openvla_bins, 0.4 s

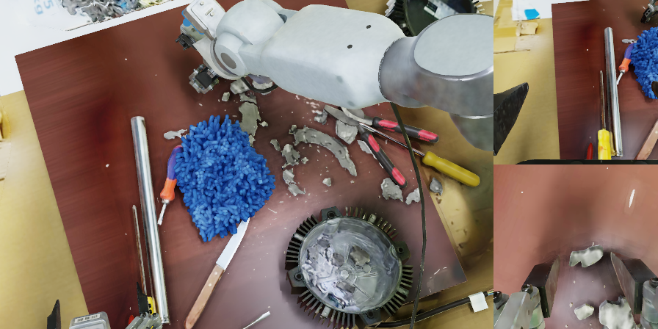R -66 -151 1275, -25 5 97, 69 -70 21, 47. L -191 164 980, -19 -60 77, 97 -21 8, 101. Camera 1194, 0 -29 -96

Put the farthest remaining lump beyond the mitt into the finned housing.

128 129 130 129 129 128 0 128 128 128 128 128 128 255
